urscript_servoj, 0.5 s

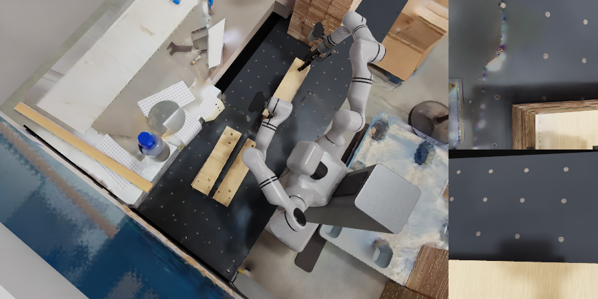R joints -129 -27 -26 -47 14 -73 108, 299 -526 146, 31 24 -92, 16 -97 -20, 62. L joints -110 -113 108 54 107 87 -264, 282 -204 144, 6 -33 -94, 6 -94 33, 62. Camera 210 329 1306, 14 -20 -97, -82 -57 0
servoj([-2.2475, -0.4788, -0.4621, -0.8228, 0.2414, -1.2655, 1.8829]) # right
rq_move(0) # right
servoj([-1.9125, -1.9798, 1.8851, 0.9434, 1.8755, 1.5191, -4.6009]) # left
rq_move(0) # left

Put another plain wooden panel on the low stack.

servoj([-2.4000, -0.6370, -0.4311, -0.5488, 0.3215, -1.4079, 1.8568]) # right
servoj([-1.8927, -2.0278, 1.9051, 0.9456, 1.9032, 1.4612, -4.6071]) # left
